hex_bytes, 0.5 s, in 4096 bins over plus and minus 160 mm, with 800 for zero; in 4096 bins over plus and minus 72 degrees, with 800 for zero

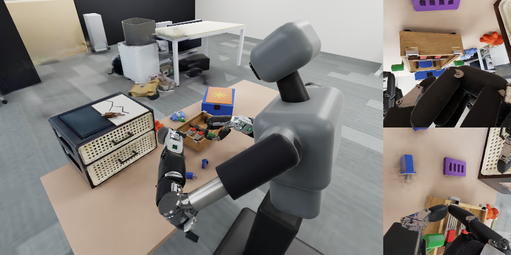R 64 572 704, -67 74 1, -70 -64 31, 0, tips 24 39 154, 9 47 146, -2 34 79, -16 33 80, -26 24 71. L -64 534 699, 21 57 80, -93 -15 35, 33, tips -23 20 162, -10 62 148, 2 34 81, 17 33 81, 27 23 72. Camera 679, 0 59 81, 100 0 0

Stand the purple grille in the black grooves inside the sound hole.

800800800800800800FFF800800800800800800800800800800800800800800800812727A7F9AE840C1A9B5800800800800800800800800800800800800800800800
